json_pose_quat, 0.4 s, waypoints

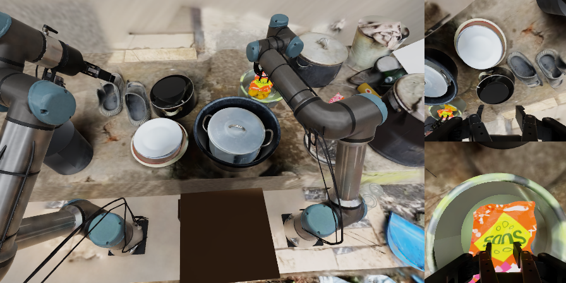R 716 -300 128, 0 0 -100, 46 89 0, 38. L 400 343 440, 50 -29 -82, 50 87 0, 55. Camera -168 17 906, 54 -2 -84, -4 -100 0
{"right": {"position": [0.716, -0.300, 0.128], "rotation": [0.001, -0.236, -0.972, 0.002], "gripper": 0.038}, "left": {"position": [0.400, 0.343, 0.440], "rotation": [0.292, 0.244, 0.922, -0.079], "gripper": 0.055}}

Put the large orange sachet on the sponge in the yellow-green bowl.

{"right": {"position": [0.717, -0.302, 0.095], "rotation": [-0.001, -0.238, -0.971, 0.000], "gripper": 0.000}, "left": {"rotation": [0.291, 0.244, 0.922, -0.077], "gripper": 0.054}}
